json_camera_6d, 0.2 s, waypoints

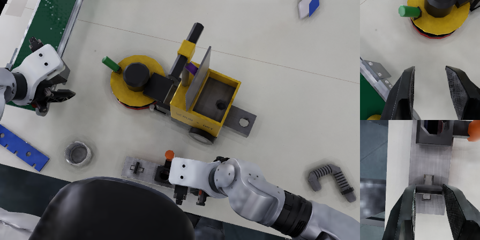R 30 131 698, -40 20 90, 17 -94 29, 26. L -226 -67 679, 48 -7 88, 56 79 -24, 32. Camera 761, 0 -28 -96
{"right": {"position": [0.030, 0.131, 0.698], "rotation": [-0.901, -0.268, -0.341, 0.171, -0.942, 0.287], "gripper": 0.026}, "left": {"position": [-0.226, -0.067, 0.679], "rotation": [0.676, -0.607, -0.418, 0.562, 0.791, -0.240], "gripper": 0.032}}

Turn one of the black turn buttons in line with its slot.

{"right": {"position": [0.030, 0.129, 0.699], "rotation": [-0.901, -0.267, -0.342, 0.174, -0.944, 0.281], "gripper": 0.019}, "left": {"position": [-0.227, -0.067, 0.679], "rotation": [0.674, -0.612, -0.414, 0.568, 0.788, -0.238], "gripper": 0.031}}
